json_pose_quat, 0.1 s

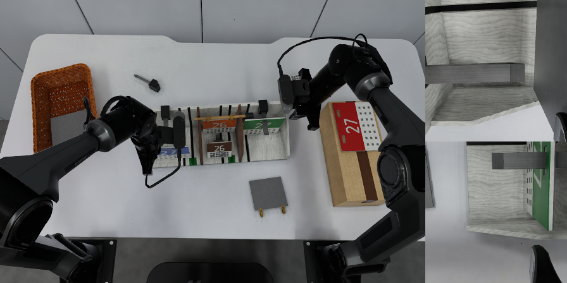R 361 -215 171, 1 24 -97, 100 5 3, 24. L 264 151 142, 9 1 -100, -99 -6 -9, 5. Camera -5 3 877, 37 -1 -93, 0 -100 1
{"right": {"position": [0.361, -0.215, 0.171], "rotation": [0.079, -0.683, -0.720, -0.094], "gripper": 0.024}, "left": {"position": [0.264, 0.151, 0.142], "rotation": [0.036, -0.728, 0.684, -0.029], "gripper": 0.005}}

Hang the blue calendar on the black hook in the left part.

{"right": {"position": [0.364, -0.207, 0.159], "rotation": [0.081, -0.679, -0.723, -0.097]}, "left": {"gripper": 0.000}}
